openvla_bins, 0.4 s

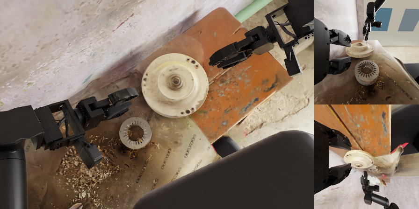R 171 -116 856, -77 41 50, -54 0 -84, 53. L -72 -13 829, 75 -28 60, -42 50 76, 42. Camera 883, 0 -23 -97

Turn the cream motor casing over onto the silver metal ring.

126 130 138 128 125 122 166 134 125 138 132 123 145 127
